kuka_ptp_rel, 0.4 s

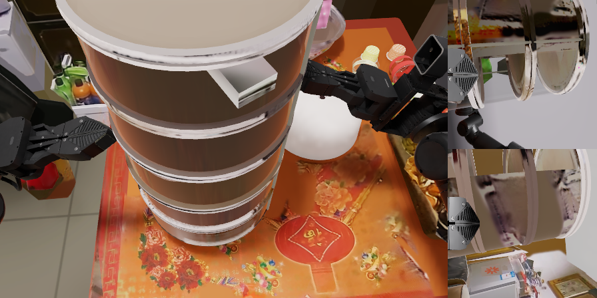R joints -35 -31 14 -77 -56 16 72, 564 -111 350, 14 95 28, 98 -10 -14, 0. L joints -36 43 -24 -77 64 -3 -87, 459 169 352, -9 -95 29, -99 6 -13, 0. Camera 157 25 762, 54 -4 -84, -8 -100 0

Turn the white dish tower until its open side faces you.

R: PTP_REL {A1 -0.09, A2 0.01, A3 -0.01, A4 0.48, A5 0.22, A6 -0.63, A7 0.69}
L: PTP_REL {A1 -1.07, A2 0.93, A3 -2.45, A4 0.71, A5 1.63, A6 -1.35, A7 0.32}
L: GRIP(0.4)
